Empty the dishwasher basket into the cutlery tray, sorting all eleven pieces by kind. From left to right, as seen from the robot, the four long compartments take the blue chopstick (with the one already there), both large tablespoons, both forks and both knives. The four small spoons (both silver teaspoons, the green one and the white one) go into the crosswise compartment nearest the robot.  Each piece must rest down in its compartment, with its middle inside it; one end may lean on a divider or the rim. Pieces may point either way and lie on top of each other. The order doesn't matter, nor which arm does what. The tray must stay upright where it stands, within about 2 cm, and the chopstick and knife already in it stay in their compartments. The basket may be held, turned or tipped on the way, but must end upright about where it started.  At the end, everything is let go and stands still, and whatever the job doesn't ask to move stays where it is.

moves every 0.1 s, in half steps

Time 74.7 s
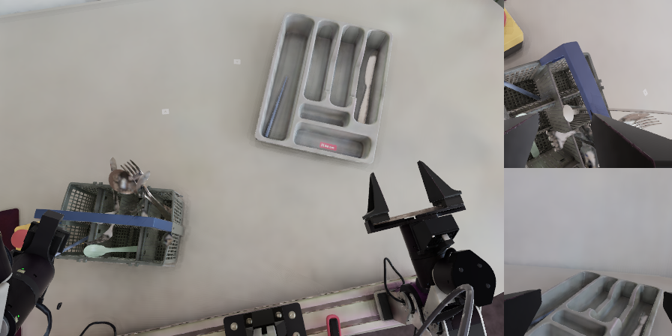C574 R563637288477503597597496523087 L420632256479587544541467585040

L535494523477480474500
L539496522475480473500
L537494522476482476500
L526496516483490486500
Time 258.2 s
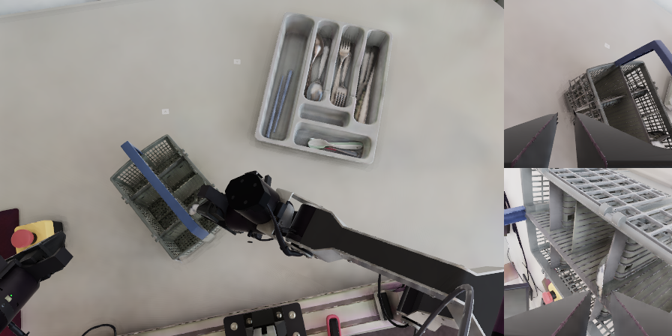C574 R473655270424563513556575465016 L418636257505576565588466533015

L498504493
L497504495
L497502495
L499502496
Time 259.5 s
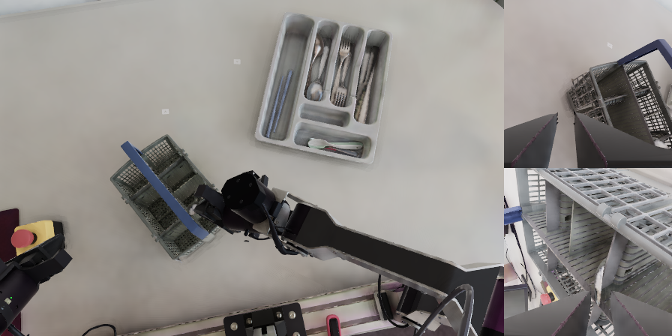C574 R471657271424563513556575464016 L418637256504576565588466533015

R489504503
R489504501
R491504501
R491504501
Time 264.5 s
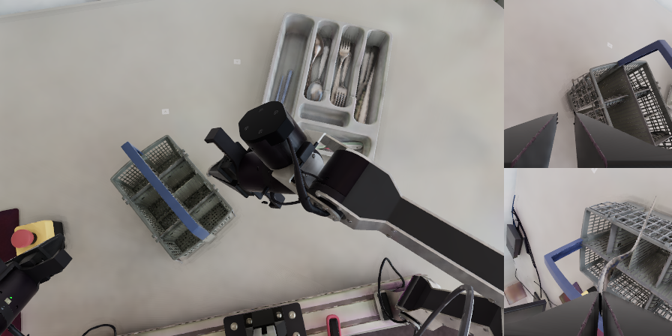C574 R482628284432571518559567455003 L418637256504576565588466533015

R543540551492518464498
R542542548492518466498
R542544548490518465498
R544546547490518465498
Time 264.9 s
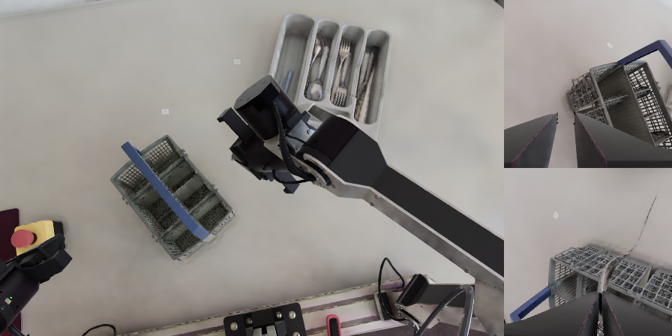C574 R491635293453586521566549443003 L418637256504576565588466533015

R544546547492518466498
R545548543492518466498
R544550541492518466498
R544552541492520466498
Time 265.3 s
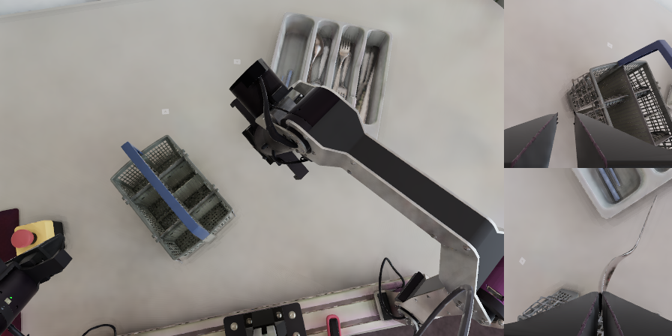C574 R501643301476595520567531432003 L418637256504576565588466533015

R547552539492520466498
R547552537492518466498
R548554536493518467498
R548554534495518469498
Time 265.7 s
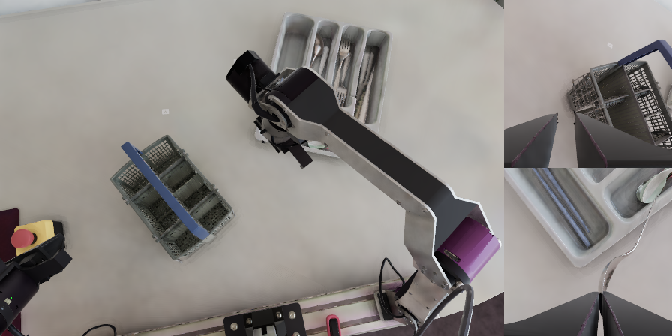C574 R510652308500598518562515423003 L418637256504576565588466533015

R549556530495518469498
R552554528495520467498
R551556524495518467498
R551558524497518470498
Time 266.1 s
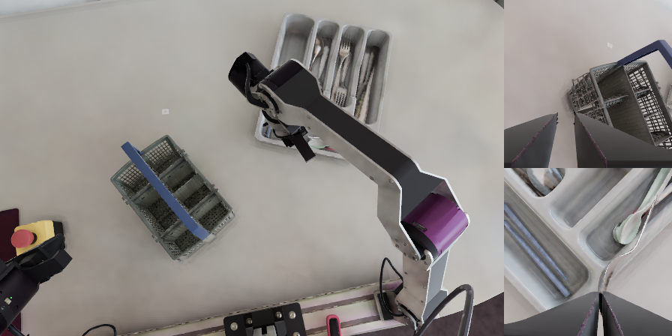C574 R520661314522596515552502415003 L418637256504576565588466533015

R552556520499518470498
R549552517498516472498
R534538511498510480498
R529532509498508485498
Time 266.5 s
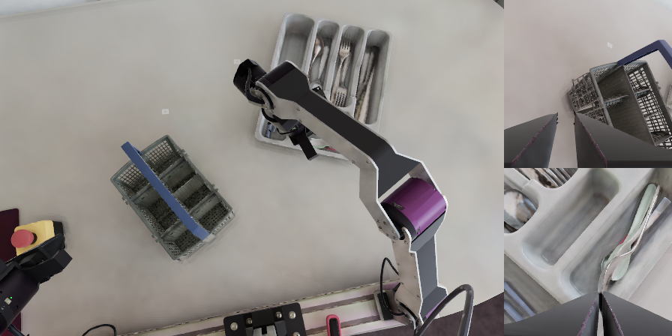C574 R528669317537592512543495410003 L418637256504576565588466533015

R527526506500508485498
R525526506500506485498
R522526503498504487498
R518522501497504489498
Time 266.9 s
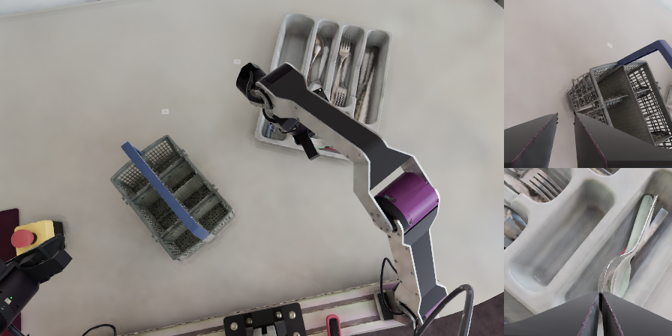C574 R532673319544589511539493408003 L418637256504576565588466533015

R516518501499504489498
R514514502500504492498
R514514502500502492498
R516516503499502491498
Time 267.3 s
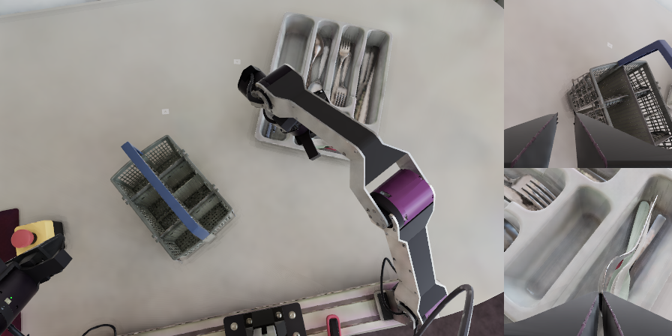C574 R534674319548587511536492407003 L418637256504576565588466533015

R514516502498502493498
R510512501
R504506499
R502502499
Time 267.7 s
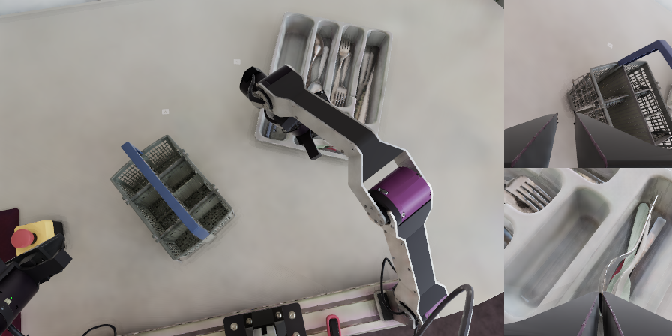C574 R536676319549586510535491407003 L418637256504576565588466533015

R502504499
R502504499
R502504499
hold
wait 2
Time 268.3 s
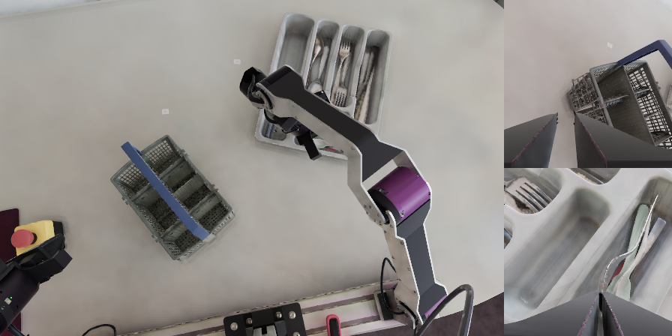C574 R536676320550586510535490407003 L418637256504576565588466533015

R500500500501500498515 L510496507494498498524
R500500500501500498515 L521492515489498496524
R496486499500500500511 L539486529481502494513
R494468498 L549480538477502493500
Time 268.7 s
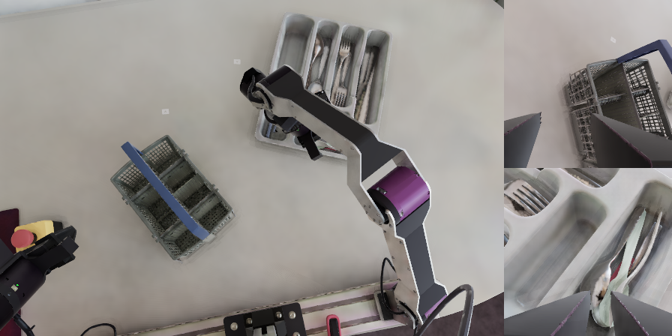C574 R537675319552585509534489407016 L422636259504582558585467540038

R496448501501498504500 L560480543474502496500
R498436501500494506500 L562482544473500500500
R509424499500484513500 L564484543474500503500
R522422496501478517500 L565486541476498503500
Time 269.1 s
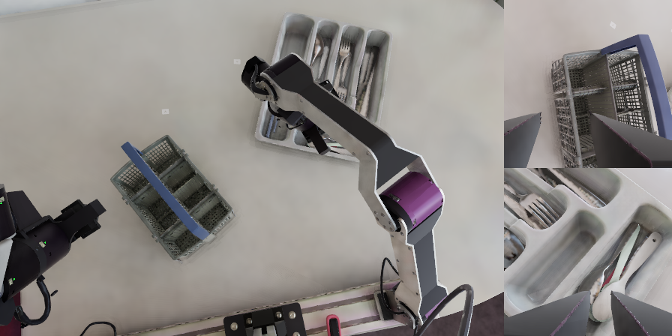C574 R537665318548587511543488411016 L432632266503590543583474550038

R524444497502486513500 L546492527484500504500
R532452491502484515500 L549492525486498506500
R540454485500472519500 L556492528481492509500
R557450478504472522500 L571490534480494511500
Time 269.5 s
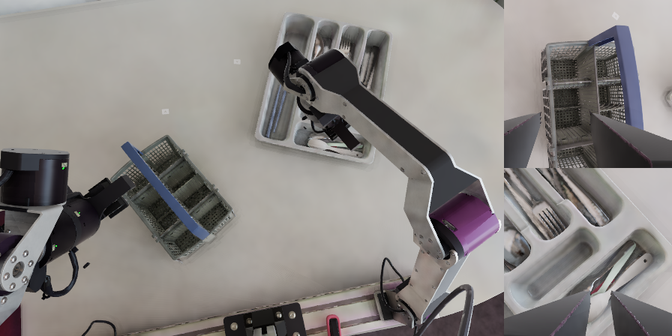C574 R543656317536592517559492420016 L441630270497594533580483557038

R560444476508472523500 L572492532479492513500
R559452472508472521500 L572494530483492514500
R559458470509474519500 L573496529485492514500
R561462466511474518500 L560500523488494513500
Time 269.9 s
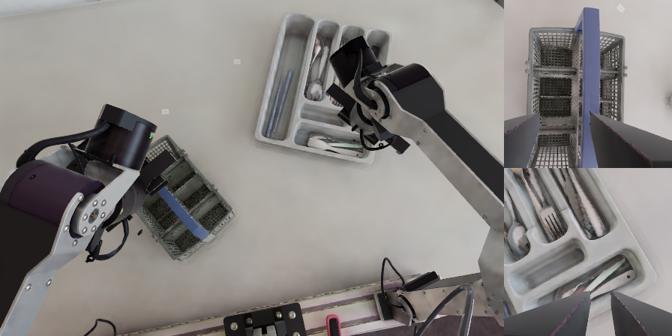C574 R554648312518595526576504435016 L453628274486597522576496565038

R559464464513474519500 L549502519490496512500
R558468459518474518500 L528502511496498507500
R557470457520474517500 L515502507
R554472452521474515500
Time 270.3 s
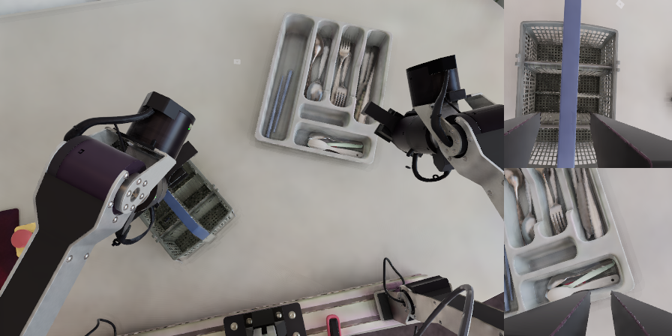C574 R564642305500593537587518454016 L458628276482597519575500566038

R553474451521474513500
R549476450524476511500
R543480455524480510500
R531486466519488506500
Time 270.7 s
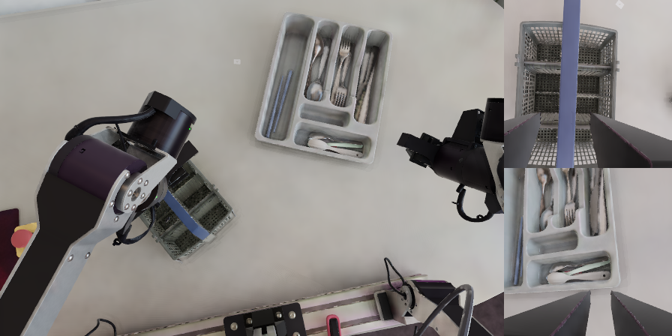C574 R572639296486587548592529473016 L458628276482597519575501566038

R524490470518492503500
R517492472518490503500
R516492474516492503500
R515494479512494502500
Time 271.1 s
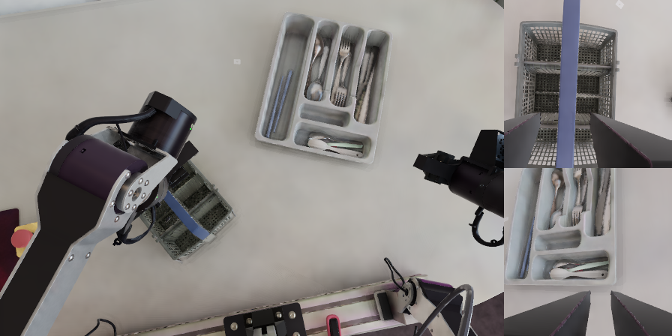C574 R575637291481581555593533483016 L458628276482596519575501566038

R511494485510496501500
R507498490506498500500
R505498489506498500500
R504498487508496500500
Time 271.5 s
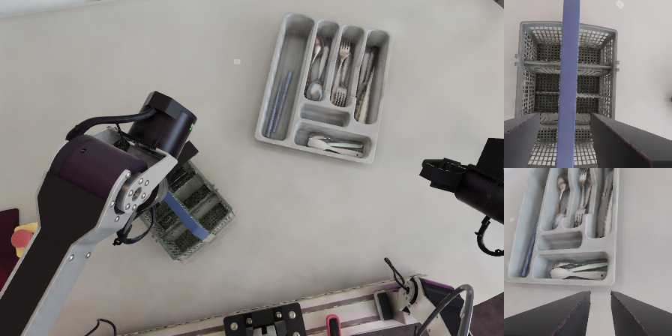C574 R577637289479579558593534487016 L458628276482596519575501566038

R505496485510496501500
R507496485508496500500
R505498489
R502500494
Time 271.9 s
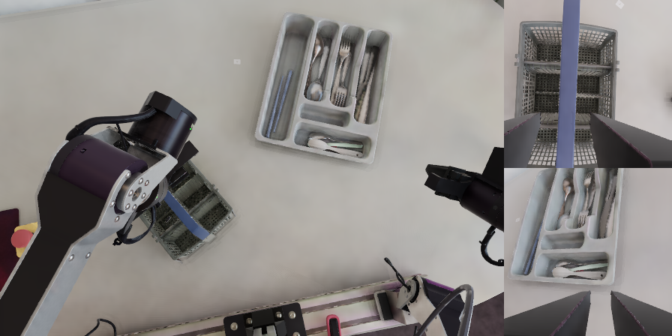C574 R578636287478576561593535491016 L458628276482596519575501566038

hold
hold
hold
L497514503
L496526507
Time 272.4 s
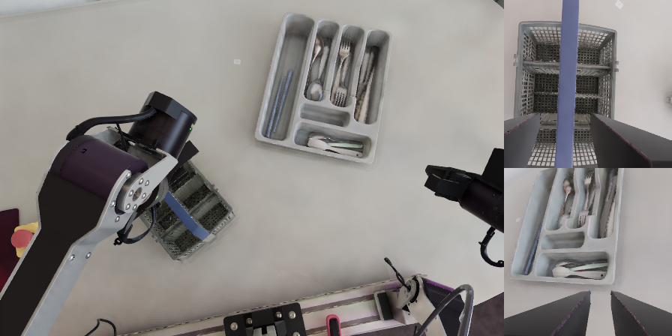C574 R577636287478576561593535491016 L458629276482596519575500566038

L494522505
L494520505
L494520506
L493520504
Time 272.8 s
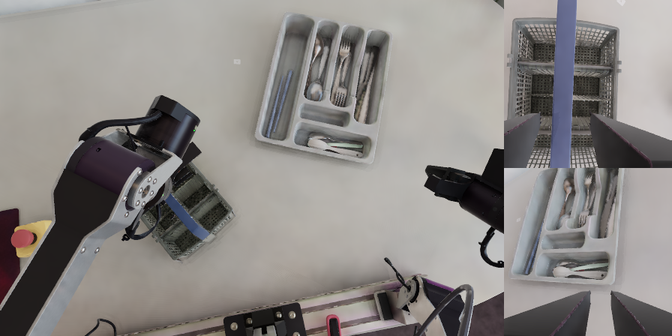C574 R577636287478576561593535491016 L458633277482596519575501566038

L493512502
L495510503
L494510505
L493514502
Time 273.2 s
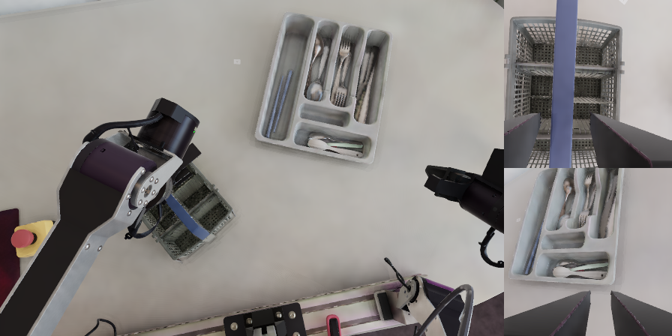C574 R577636287478576561593535491016 L458636278482596519575501566038

L493514502
L495512503
L495504503
hold
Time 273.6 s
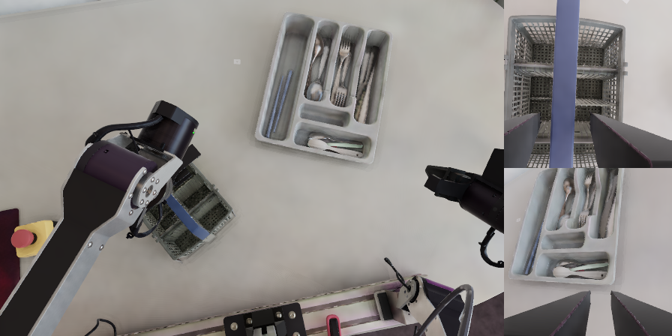C574 R577636287478576561593535491016 L457638278481596519575502566038

hold
hold
hold
hold
hold
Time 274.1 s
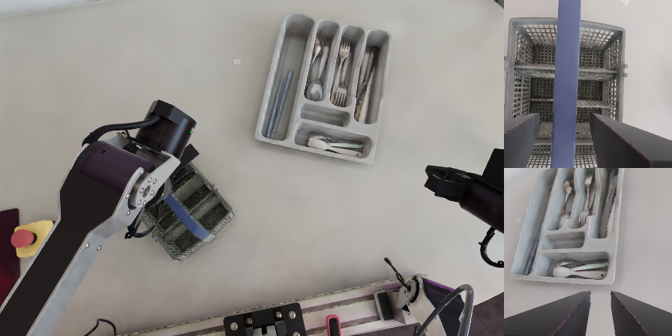C574 R577636287478576561593535491016 L457637278482596519575501566038

L500500500501502498461
L500500500501502498461
L500500500501500498475
L502500501500500500485
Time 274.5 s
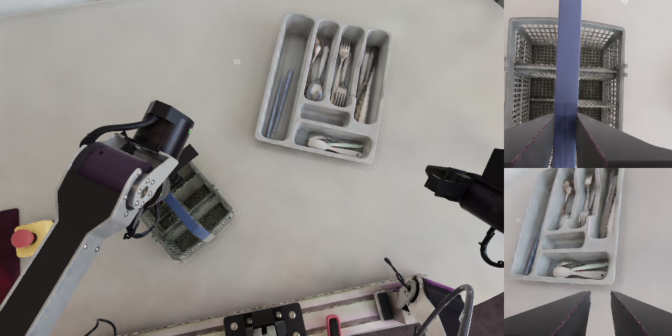C574 R577636287478576561593535491016 L456638278482596519575501566015

L502500501500500500485
L502500501500500500485
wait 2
L500494500
L500486500
L495486496500496500490
L489486495502490501490
L483488493502486499490
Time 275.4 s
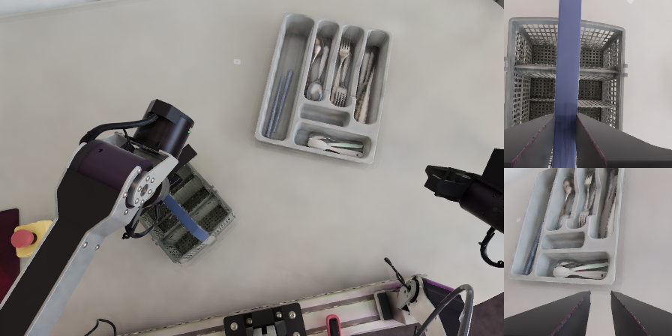C574 R577636287478576561593535491016 L456637277482597517573502568015

L476488490502484499490
L471490487504480499490
L469492484502478501490
L465492483502476501490
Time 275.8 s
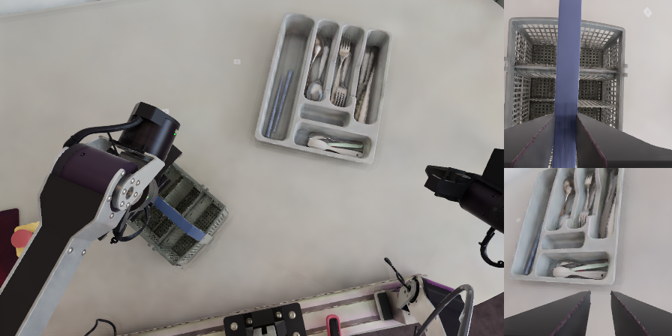C574 R577636287478576561593535491016 L451637275480597515563501578015

L462492482502472501490
L456492478504468501490
L453492475501466502490
L453492475501466502490
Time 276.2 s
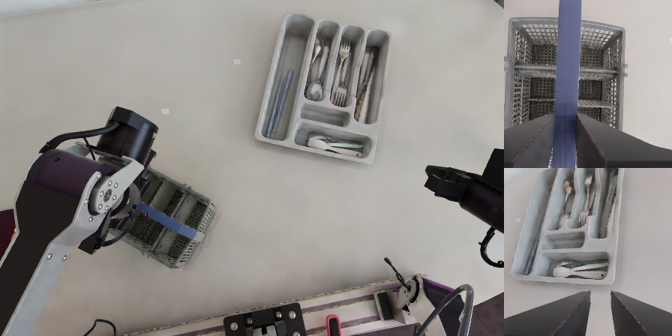C574 R577636287478576561593535491016 L444637271477597510545502589015

L453492475502468501490
L456492478504470501490
L461492478502472501490
L466492481502476501490
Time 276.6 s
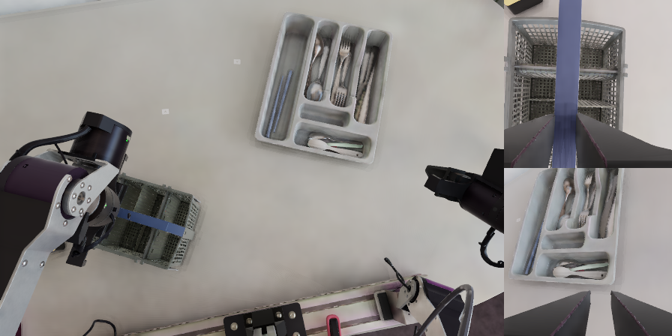C574 R577636287478576561593535491016 L437636267475597505526501596015

L467494484502478501490
L480494490502486501490
L482494490502488501490
L482494490502488501490
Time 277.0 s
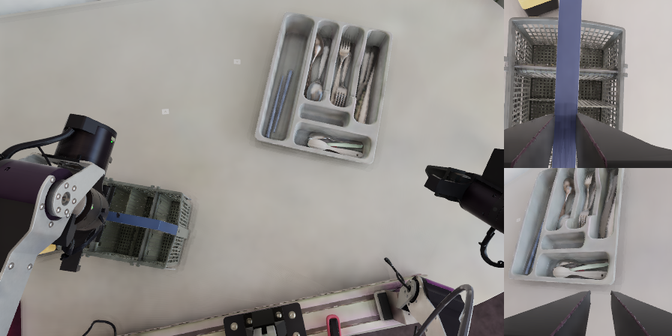C574 R577636287478576561593535491016 L433636265475597503517501599015

L484494491502490501490
L486496491502490501490
L486500491502490501490
L489498495502492501490
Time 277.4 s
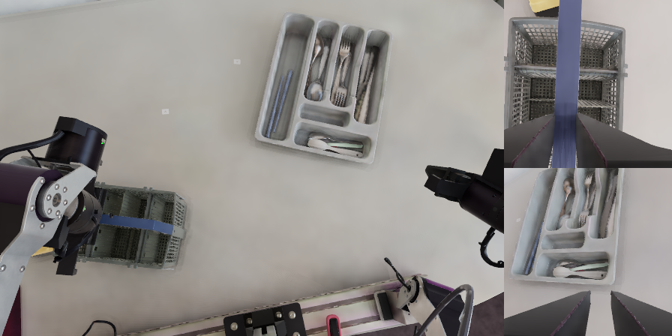C574 R577636287478576561593535491016 L431637263475597501511502599015

L495502496
L496506499
L496506499
hold
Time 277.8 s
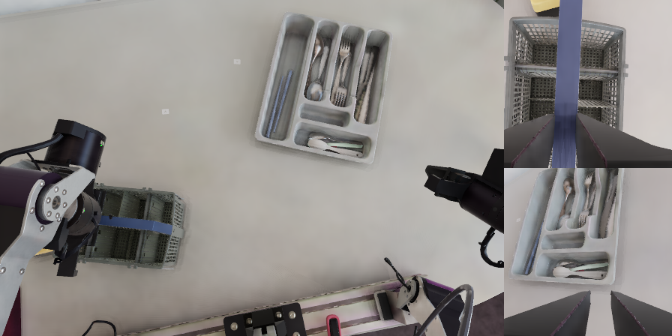C574 R577636287478576561593535491016 L431638263475597501510501600015

hold
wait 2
L499500502502500501525
L499500502500500500525
L500500500500500500520
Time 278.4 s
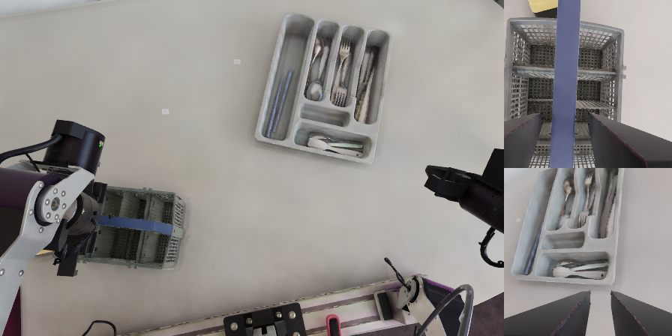C574 R577636287478576561593535491016 L430638263474597503509500600037

hold
hold
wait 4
L504486499
L507474498
